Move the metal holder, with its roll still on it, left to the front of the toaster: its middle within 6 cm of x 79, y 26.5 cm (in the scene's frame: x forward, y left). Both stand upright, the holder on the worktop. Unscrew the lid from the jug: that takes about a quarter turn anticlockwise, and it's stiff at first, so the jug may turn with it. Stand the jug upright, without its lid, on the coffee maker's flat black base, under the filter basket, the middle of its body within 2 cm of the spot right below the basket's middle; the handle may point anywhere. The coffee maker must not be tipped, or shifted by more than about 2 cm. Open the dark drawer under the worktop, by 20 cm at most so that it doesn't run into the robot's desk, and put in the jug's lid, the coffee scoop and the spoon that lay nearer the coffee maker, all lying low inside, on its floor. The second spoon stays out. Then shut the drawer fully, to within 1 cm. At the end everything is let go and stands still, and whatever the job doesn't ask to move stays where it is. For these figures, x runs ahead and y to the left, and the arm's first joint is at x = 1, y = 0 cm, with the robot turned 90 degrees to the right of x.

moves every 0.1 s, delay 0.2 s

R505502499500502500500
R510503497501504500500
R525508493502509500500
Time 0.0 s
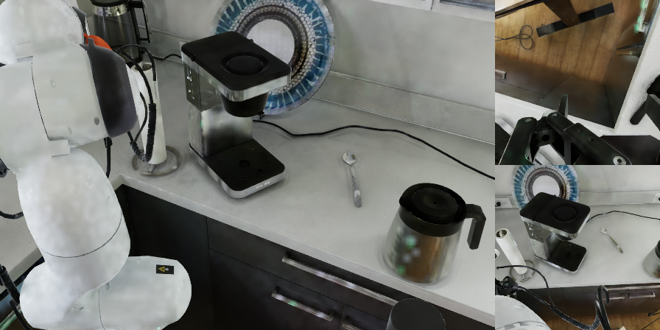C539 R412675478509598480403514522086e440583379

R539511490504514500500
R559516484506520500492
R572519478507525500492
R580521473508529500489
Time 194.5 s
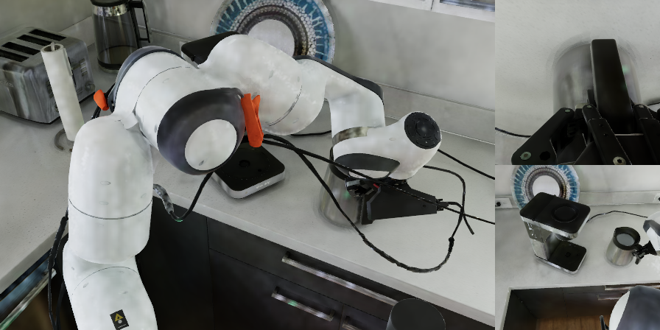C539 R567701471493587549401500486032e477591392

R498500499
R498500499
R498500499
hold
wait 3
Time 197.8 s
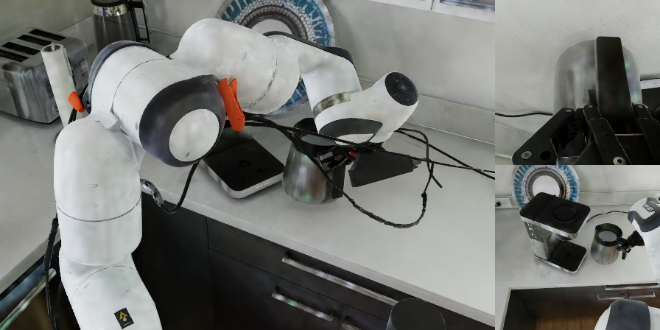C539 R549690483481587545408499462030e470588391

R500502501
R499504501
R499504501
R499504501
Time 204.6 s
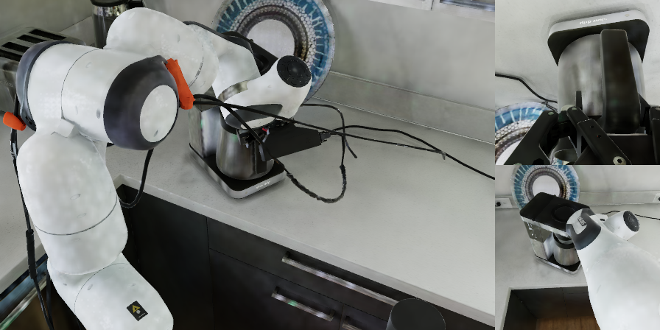C539 R506689508483584552407505462057e452584388

R510465447498499501508
R512465439497499501521
R512468434497499500515
R508477441496499500518
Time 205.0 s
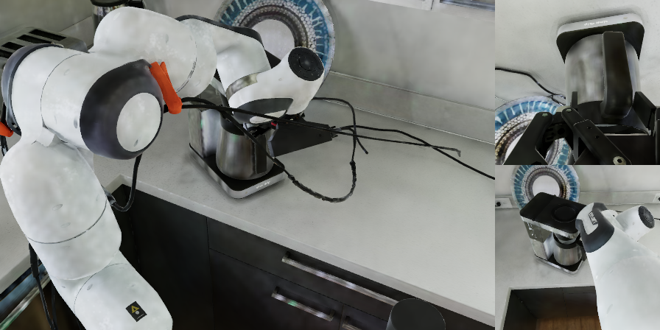C539 R511679501483583553407505463067e448583383

R504486451496499500510
R498498465496498500506
R495506476496498501500
R494510482495498501500
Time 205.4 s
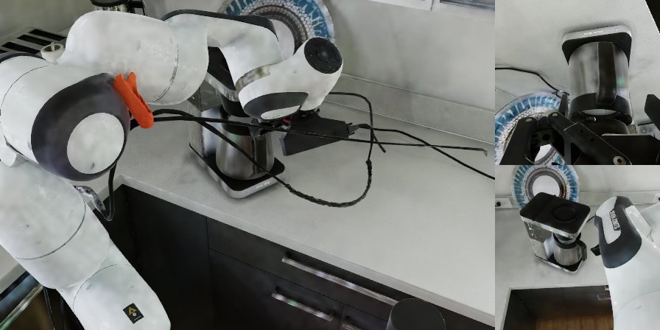C539 R516669488483582554407505463086e442582375

R495511484495499501500
R496510485495499501500
R496510486496499501500
R497508488497500501500
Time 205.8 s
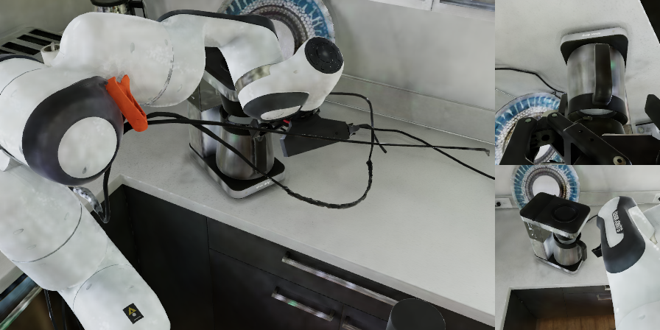C539 R515668486483583553407505463087e441582374

R498505491
R498501495
R499499498
R499498500
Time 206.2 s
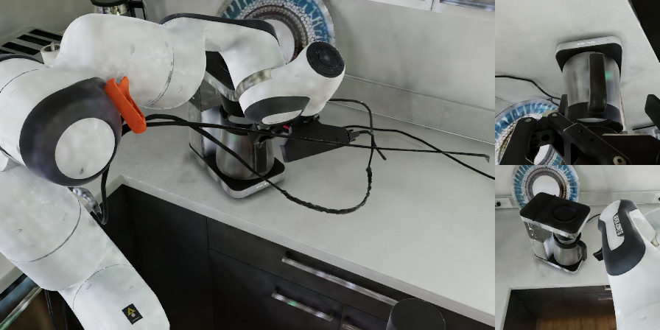C539 R515671483482584551408503462087e440582373

hold
hold
hold
hold
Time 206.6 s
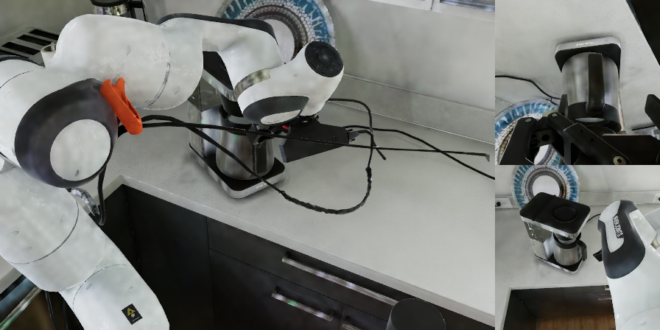C539 R514670483482584551408504462087e440582373

hold
hold
hold
hold
hold
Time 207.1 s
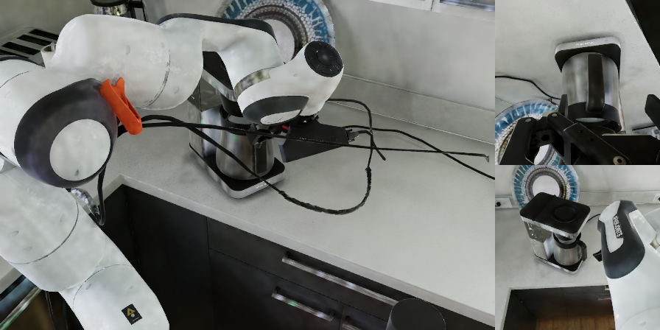C539 R514670483482584551408503462087e440582373

hold
hold
hold
hold
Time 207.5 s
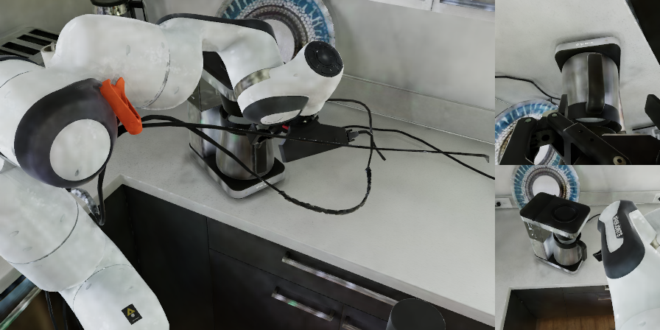C539 R514670483482584551407503462087e440582373

hold
hold
hold
hold
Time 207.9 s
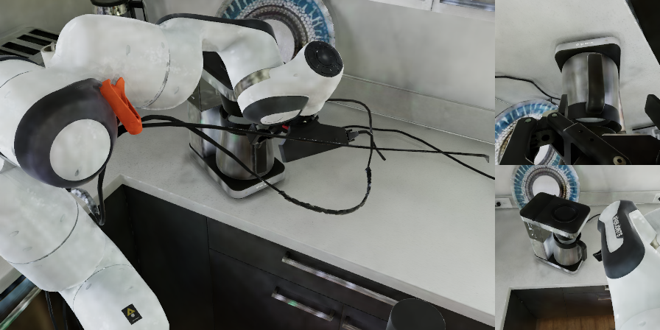C539 R514670483482584551407503462087e440582373

hold
hold
hold
hold
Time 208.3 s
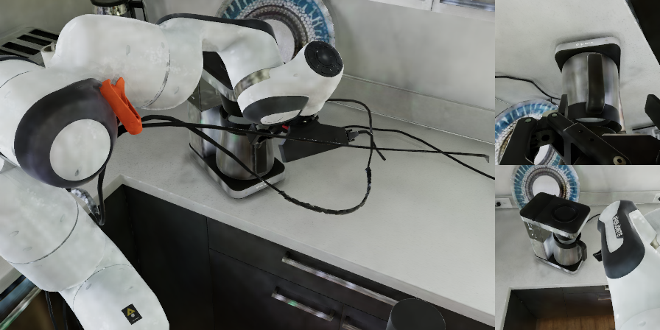C539 R514670483482584551407503462087e440582373

done
